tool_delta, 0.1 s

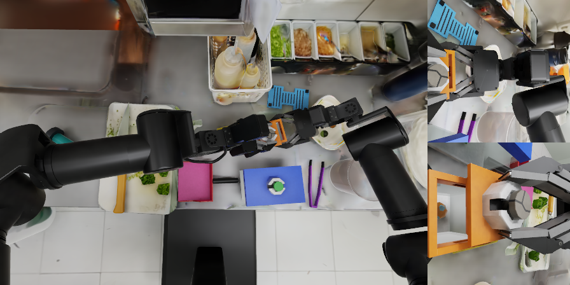R 198 650 118, -80 58 -18, -23 0 97, 64. L 155 562 100, 84 50 20, 23 0 -97, 44. Camera 707, 1 99 14, 100 -1 0

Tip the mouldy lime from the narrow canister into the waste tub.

R504500498500500500490 L485501495500500500487
